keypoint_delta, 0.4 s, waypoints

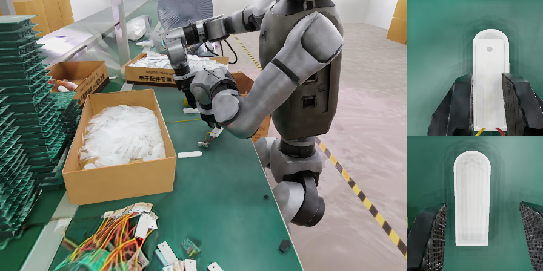R -37 370 869, 25 97 4, 17 0 -99, 39. L 39 381 732, 21 87 45, 91 0 -42, 15. Camera 403, 0 49 87, 100 0 0

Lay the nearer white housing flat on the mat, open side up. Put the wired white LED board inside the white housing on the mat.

R498499499498499506500501497 L501499501488502503515502491
